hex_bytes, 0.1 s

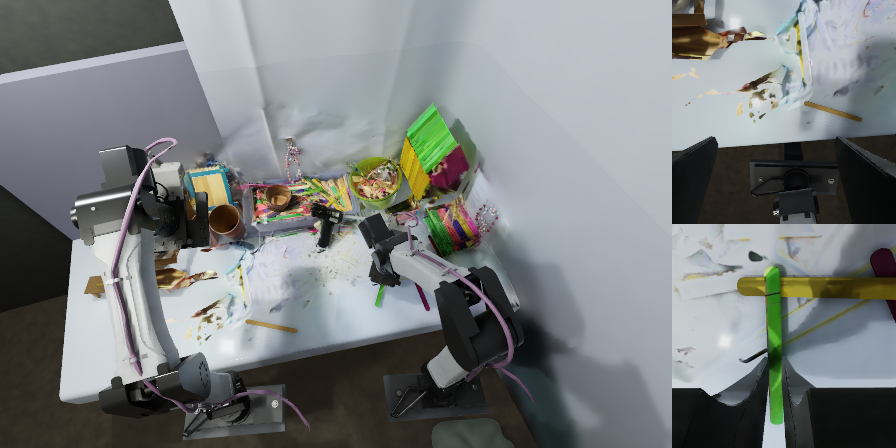R 117 897 380, 11 94 31, 95 -1 -32, 9. L -306 618 343, -4 89 46, 99 -1 11, 87. Camera 920, -1 85 53, 100 1 0

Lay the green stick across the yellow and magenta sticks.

7F880480E800800800FFF800800800800800800000
